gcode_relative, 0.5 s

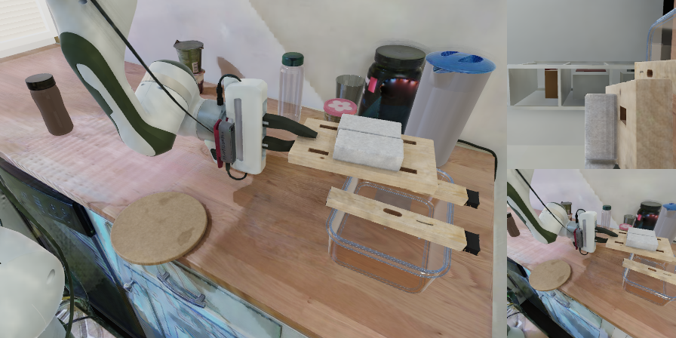R 486 -185 144, 14 -99 0, -1 0 -100, 20. Camera 1 -349 468, 68 40 -62, 49 -87 -1

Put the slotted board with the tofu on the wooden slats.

G91 G1 X-9.3 Y-67.3 Z2.7 A-0.2 B-0.1 C-6.4 S0.0
